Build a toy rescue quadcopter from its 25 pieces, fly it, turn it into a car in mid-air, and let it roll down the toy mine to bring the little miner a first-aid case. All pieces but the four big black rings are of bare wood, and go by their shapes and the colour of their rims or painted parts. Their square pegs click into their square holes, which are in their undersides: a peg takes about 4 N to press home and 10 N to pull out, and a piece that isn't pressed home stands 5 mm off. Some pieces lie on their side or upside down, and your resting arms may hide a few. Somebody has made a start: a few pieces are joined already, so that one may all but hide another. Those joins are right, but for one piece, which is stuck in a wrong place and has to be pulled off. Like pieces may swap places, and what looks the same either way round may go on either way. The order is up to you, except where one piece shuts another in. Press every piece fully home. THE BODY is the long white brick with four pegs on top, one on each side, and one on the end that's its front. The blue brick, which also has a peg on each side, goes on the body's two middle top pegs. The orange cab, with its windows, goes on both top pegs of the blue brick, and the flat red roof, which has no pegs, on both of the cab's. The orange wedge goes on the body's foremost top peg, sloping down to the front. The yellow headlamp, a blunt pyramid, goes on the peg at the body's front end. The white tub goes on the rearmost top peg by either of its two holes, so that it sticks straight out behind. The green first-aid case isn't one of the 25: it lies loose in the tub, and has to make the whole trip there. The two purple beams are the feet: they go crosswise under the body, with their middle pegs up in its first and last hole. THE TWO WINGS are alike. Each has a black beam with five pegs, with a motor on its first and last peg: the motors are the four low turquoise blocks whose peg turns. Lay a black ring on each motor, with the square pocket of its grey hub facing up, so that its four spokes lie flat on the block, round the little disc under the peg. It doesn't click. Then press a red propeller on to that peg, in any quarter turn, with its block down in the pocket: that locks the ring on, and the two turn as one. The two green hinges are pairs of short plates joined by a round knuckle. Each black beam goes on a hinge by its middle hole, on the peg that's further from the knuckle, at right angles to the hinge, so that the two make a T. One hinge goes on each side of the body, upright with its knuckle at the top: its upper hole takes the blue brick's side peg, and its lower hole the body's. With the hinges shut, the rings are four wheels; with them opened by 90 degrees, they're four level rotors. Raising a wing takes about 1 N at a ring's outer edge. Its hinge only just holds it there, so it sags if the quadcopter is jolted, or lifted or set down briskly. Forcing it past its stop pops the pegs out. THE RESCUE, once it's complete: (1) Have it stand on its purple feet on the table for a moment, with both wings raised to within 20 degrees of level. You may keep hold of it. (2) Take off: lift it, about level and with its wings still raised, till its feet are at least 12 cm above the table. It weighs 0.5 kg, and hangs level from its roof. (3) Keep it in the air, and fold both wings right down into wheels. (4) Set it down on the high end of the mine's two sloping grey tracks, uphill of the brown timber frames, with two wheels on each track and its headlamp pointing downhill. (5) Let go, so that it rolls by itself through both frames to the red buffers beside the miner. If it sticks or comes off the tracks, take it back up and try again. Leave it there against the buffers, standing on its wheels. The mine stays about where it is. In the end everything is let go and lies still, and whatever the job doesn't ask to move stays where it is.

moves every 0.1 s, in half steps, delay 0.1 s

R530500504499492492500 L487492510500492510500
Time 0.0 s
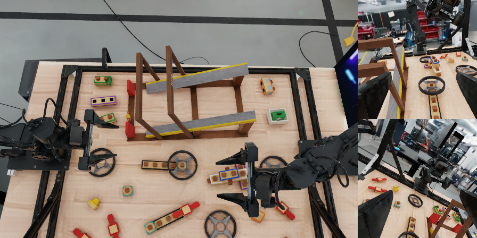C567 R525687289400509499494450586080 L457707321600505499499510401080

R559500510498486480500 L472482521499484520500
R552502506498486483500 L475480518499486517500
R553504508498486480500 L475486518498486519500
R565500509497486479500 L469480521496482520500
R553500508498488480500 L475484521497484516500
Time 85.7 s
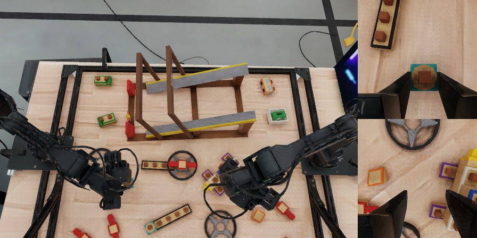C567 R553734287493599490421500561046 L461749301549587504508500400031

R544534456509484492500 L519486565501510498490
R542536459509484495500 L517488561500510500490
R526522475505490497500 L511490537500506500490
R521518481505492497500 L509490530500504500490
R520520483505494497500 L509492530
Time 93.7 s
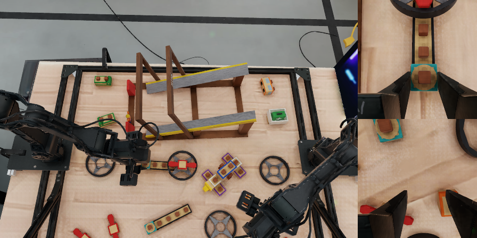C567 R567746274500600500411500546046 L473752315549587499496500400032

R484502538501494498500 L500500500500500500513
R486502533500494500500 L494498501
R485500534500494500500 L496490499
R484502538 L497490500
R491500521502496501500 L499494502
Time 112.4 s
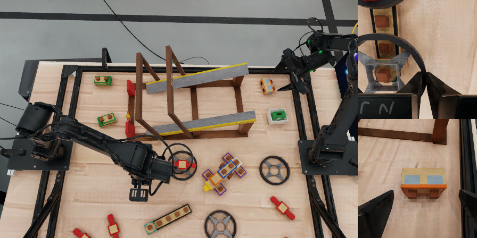C567 R595748398431571488482500598078 L472749303500600500497500400006

L499510502
L500506500
hold
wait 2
R488512498 L500500503501498498516
R477522497 L497500500501500498516
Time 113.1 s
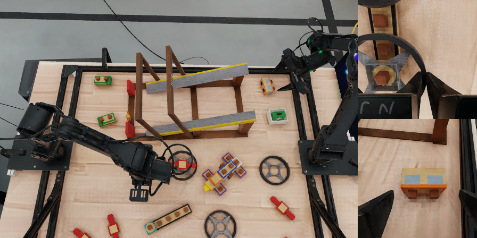C567 R594748397431571487482500598078 L472750303500600500497500400007

R469528493 L497482500500500500513
R471528494499502502500 L500462500
R469528493 L484460479498508499500
R471526494 L463468459500514500500
R480516496 L468482466500512500500
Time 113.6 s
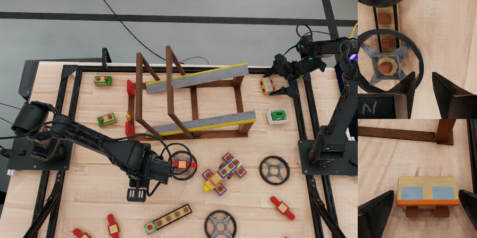C567 R587755396431571488483500599078 L469744299501600500492500400020

R493508496 L467494465500512500525
L456506459500516500525
L451506444500520500516
L464504462500512500500
R500500500500500500467 L467502462500512500500
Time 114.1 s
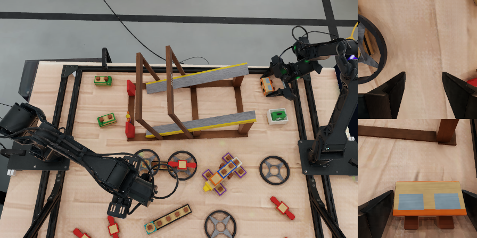C567 R586756396431571488483500599078 L459744289500600500479500402045

R500500500500500500467 L457506454500516500500
R500500500500500500478 L449506445500520500500
R500500500500500500483 L465504464500512500500
R498484499500500500483 L465504464500514500500
R500470497501498498483 L459506456498516499500
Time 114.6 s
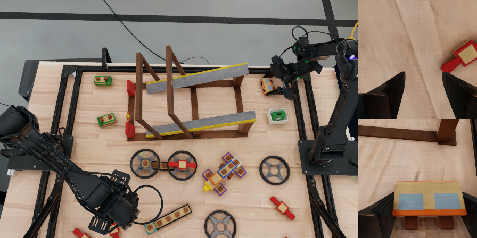C567 R586756396431571488483500599063 L450745279500600501467500406045

R500462497 L449506445498520499500
R498472499 L465504461500512500500
R495474491505492494490 L464504462500512500500
R490468481509484489490 L459504456500516500500
R485462477512482489490 L449506445500520500500
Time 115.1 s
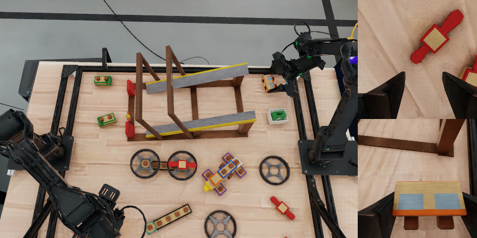C567 R585748393434574486477498597063 L439746267500600500453500412045

R488474483506488492490 L467504462500514500500
R491474482508488491490 L467504462500512500500
R488468477512484489490 L459504453500516500500
R486460473513480487490 L448506444500520500500
R490474481509486492490 L467504462500514500500
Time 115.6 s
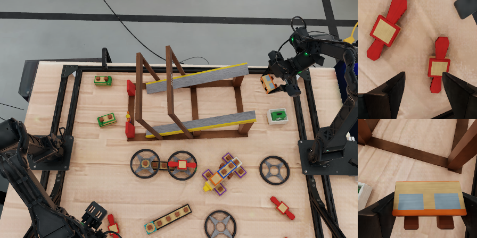C567 R582740388443580484464493593063 L429747256499600501441500419045

R486464476512482492490 L487502484
R482452465516476487490
R485462474515482489490
R486464473513482490490
R484454469519478490490
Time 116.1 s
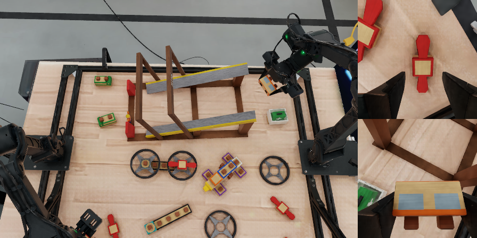C567 R579731382452586485449486585063 L427748254499600501439500421045

R486462476515482491490
R485462474515482491490
R481450469520480491490
R484462476516484493490
R485462474516484493490
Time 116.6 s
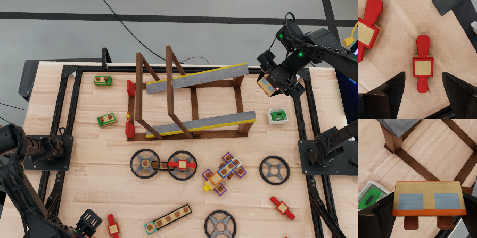C567 R575721375461591489434480573063 L427748254500600501439500421045

R480452468522480492490
R485460472517484496490
R485462474515484497490
R481452469521480494490
R485460474517484496490
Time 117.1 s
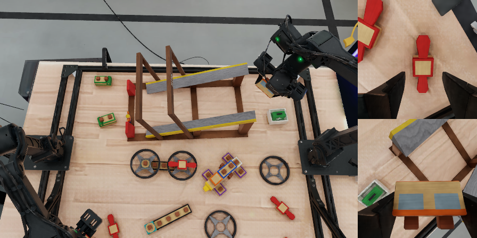C567 R570710367467594499421473556063 L427748254500600501439500421045

R485460474515486497490
R481452469521482497490
R483460473517484498490
R485464472517484498490
R480458465521482499490
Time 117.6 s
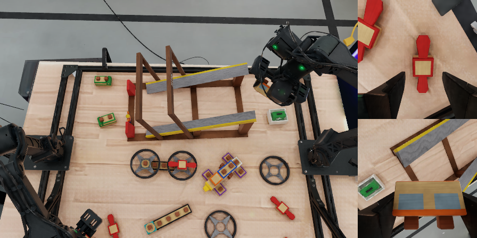C567 R566701361468595507414468541063 L427748254500600501439500421045

R473464454527476496490
R474478456524476494490
R473498454523476491490
R471510453523476491490
R471528453523476488490
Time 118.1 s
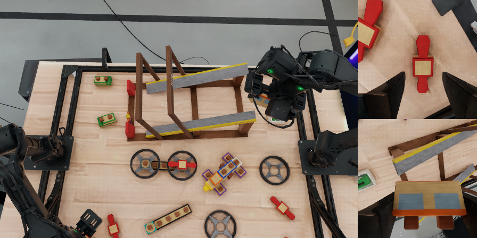C567 R559697349471593521406468513063 L427748254500600501439500421045

R471538453521476487490
R470544452523474488490
R470544452525474489490
R470542449525472489490
R470542452526472490490
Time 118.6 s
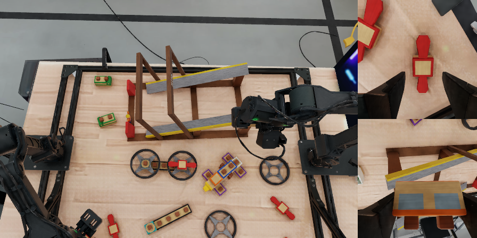C567 R552707336474591533404478485063 L427748254500600501439500421045

R468542450526472493490
R468542450528474495490
R468544450528472495490
R468544450527472496490
R472540456524474499490
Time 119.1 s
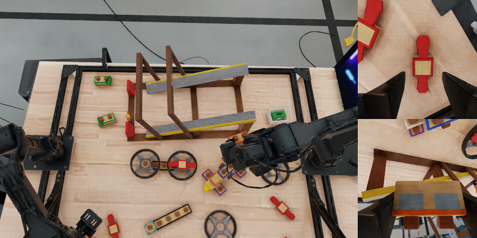C567 R545718324468583546410489458063 L427748254500600501439500421045

R477532462521478499490
R481526469518482500490
R488514483510490500490
R490512487509492502490
R489512485509492502490
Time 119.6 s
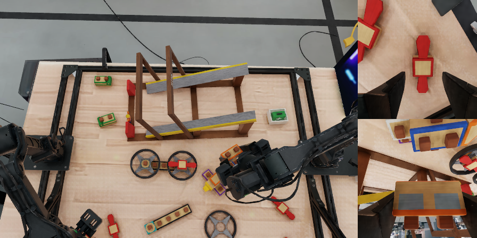C567 R541724318461576552416495445063 L427748254500600501439500421045

R490512484510490500490
R493510486507492501490
R493508489504494501490
R495506493504496501490
R497506495504496501490
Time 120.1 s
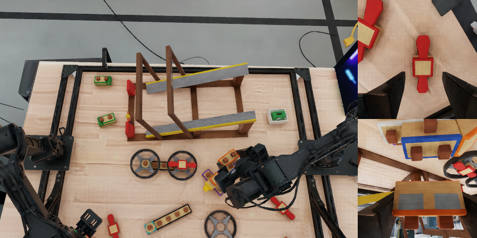C567 R539726315457573553420497440063 L427748254500600501439500421045

R495506493504496501490
R495504493504496501490
R495504493
R497502495
hold
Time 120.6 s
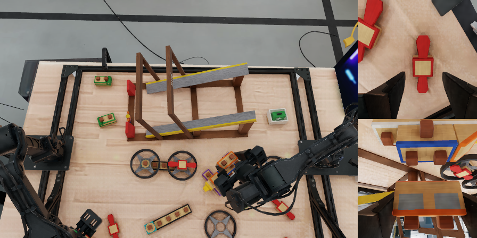C567 R538728313456571554422499437063 L427748254500600501439500421045

hold
hold
R504506495502498501490
R506512492
R509514492
R506512492
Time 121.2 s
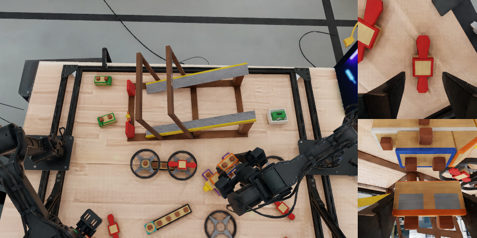C567 R539729312455571554423499437063 L427748254500600501439500421045

R507510495
R504508495
R505508497
R504508495
R503508497501498498490
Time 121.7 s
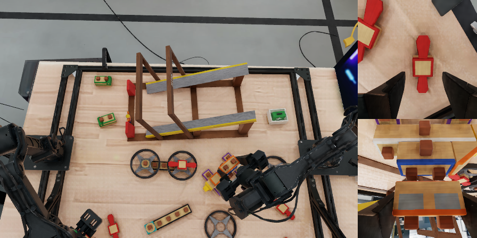C567 R540732311455571554423499437063 L427748254500600501439500421045

R501504498
R503502500
R502500501
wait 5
R498504499500502503490
R500508503
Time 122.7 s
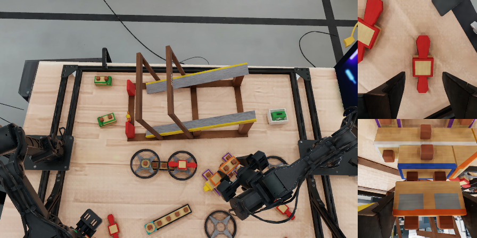C567 R540732311455570554423500436063 L427748254500600501439500421045

R499510504
R500510500
R500512500
R502514501
R502508501
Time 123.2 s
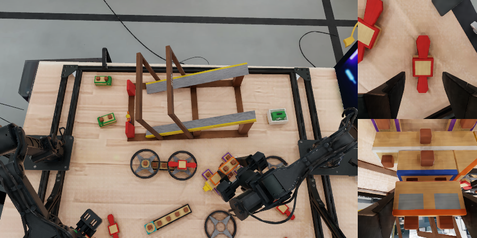C567 R540735311454570555423499437063 L427748254500600501439500421045

hold
hold
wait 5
R503508500
R504514501
R506516499
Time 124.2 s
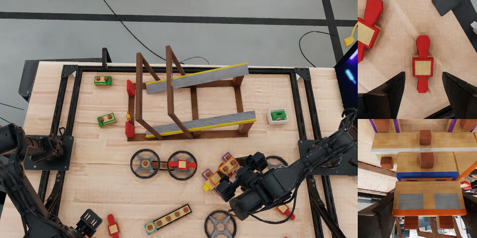C567 R540735311453569555423498437063 L427748254500600501439500421045

R506518499
R506514502
R504508501
R502498501
R497488500
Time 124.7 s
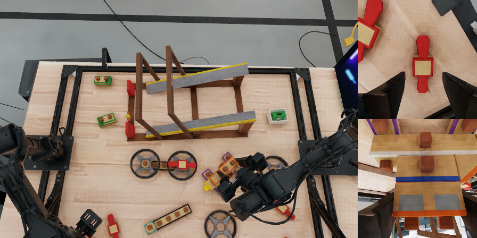C567 R540736311453568555423498436063 L427748254500600501439500421045

R496492499
R497494497
hold
hold
hold
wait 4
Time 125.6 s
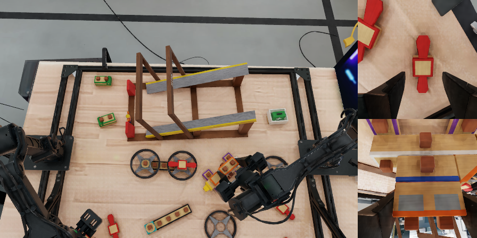C567 R540735311454570555423499437063 L427748254500600501439500421045

R500498500502500501516 L500516500
R499500502502500501516 L498532499
R509488492500500500513 L499542502500498500500
R519476480 L499540502
R524460481493508502500 L499524502
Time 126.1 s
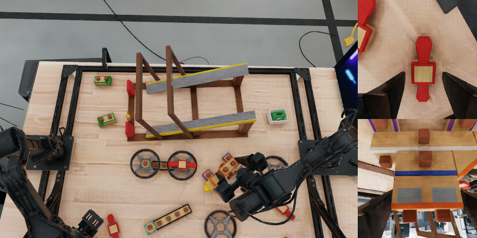C567 R541733309454570555423499436078 L427755254500600500440500420045

R526452488486516504500 L499508502
R523448503479524506489 L500500500498500499467
R520452514475528508489 L501500498498500499467
R516452518472530508493 L500478503500502500478
R516452516471530510500 L503454505500502500483
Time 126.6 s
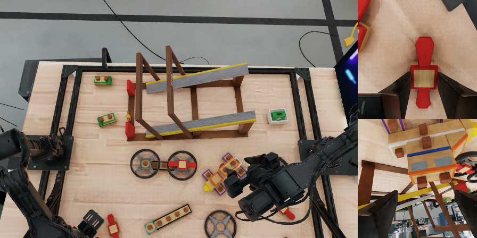C567 R547721310461576552412486455068 L427755254500600500440500420030

R516458516475526508500 L520458527500510500483
R514464514479524506500 L536474548501518498483
R511470512485520506500 L539484550500520497490
R510470510485520506500 L538486552501522498490
R511470512483520504500 L541486554501522498490
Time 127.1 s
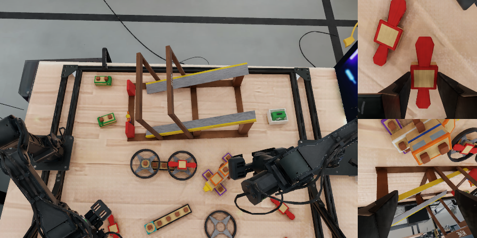C567 R550712313466582545406474477068 L434747263500600500430500429030

R511466512482520506500 L544486557500522500490
R512468510482522506500 L542486556500524500490
R511470512482522506500 L542486558501524498490
R510470510482520506500 L541486557501522498490
R511468512485522506500 L541486557501522498490
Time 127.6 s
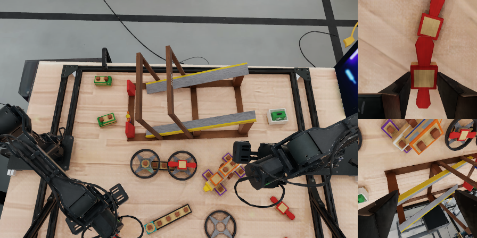C567 R552703316470587538405468499068 L445744278500600501417500444030

R512468510483522504500 L544486557500524497490
R511468512483522504500 L545488555500524497490
R511470512485522506500 L544490557501524498490
R512468510485522506500 L545492558501524498490
R510468510485522506500 L545492555501524498490
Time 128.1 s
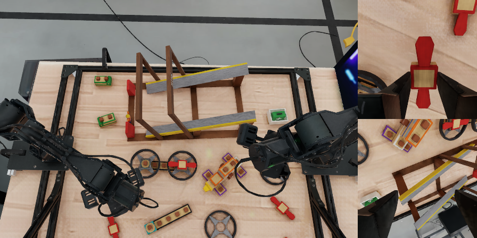C567 R555695319473591532409465522068 L456741293500600501408501462030

R505482507480538512500 L544494557500524500490
R502494501479556519500 L544496557500524500490
R500500500481564520500 L544498557501522498490
R500502500481566520500 L545496558501524498490
R500500500479566522500 L545496558501524498490
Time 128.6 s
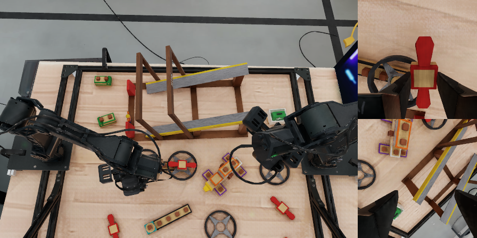C567 R556693319474592530434461564068 L467740307501600500402501480030

R498502499479564522500 L544496557501524498490
R498502499479564522500 L544496557503524500490
R500502500478564521500 L545496558503524500490
R500500500479564519500 L542498558500522500490
R499502502475578524500 L526498534500514500490
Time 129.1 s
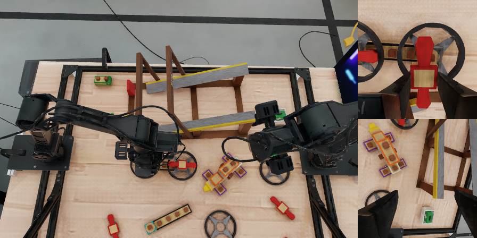C567 R556693320474592529488467594068 L477740322500600501400500501030

R500500500473590530500 L510500510
R500500500470596533500
R500502500469598531500
R500502500469598531500
R498502499469598531500
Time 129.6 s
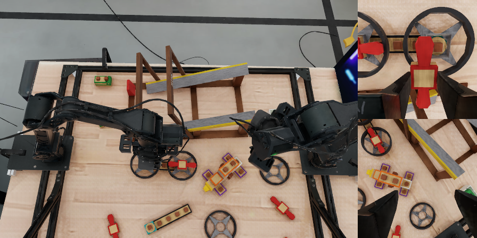C567 R556693320473592529568496574068 L479740323500600500400500504030

R498502499469596531500
R500500500469598531500
R500502500469596531500
R500500500469596531500
R500500500469598531500
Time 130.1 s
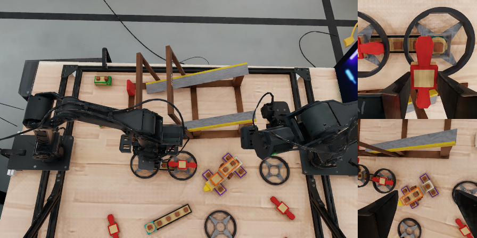C567 R555693320473592529596529496068 L479740323500600500400500504030

R498500499469598531500
R517520517479570516500
R533540532488540498500
R541548542493522489500
R539548540492524491500
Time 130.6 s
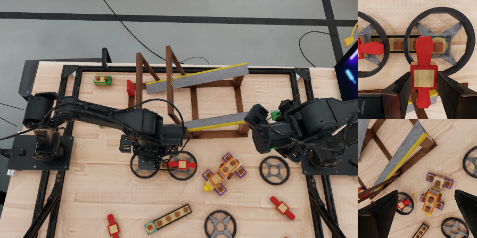C567 R560697324479593529576534445068 L479740323500600500400500504030

R541548542492526491500
R539546540494524492500
R539546540492524494500
R541548542489524494500
R541548542489524494500
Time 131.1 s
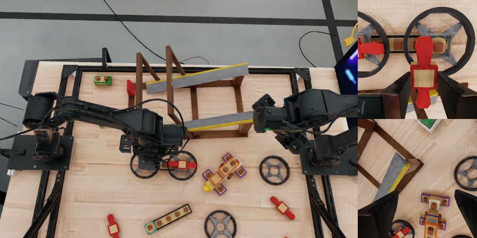C567 R570708335491596526564525427068 L479740323500600500400500504030

R541548542489524494500
R541548539490526497500
R541546539490524497500
R539546540490524497500
R539548540488524498500
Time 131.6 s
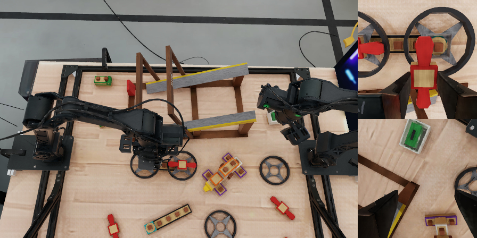C567 R581721346500599517545515412068 L479740323500600500400500504031

R539548540488524498500
R539546540489526501500
R539546540489526501500
R538546536489524501500
R522528523493514502500
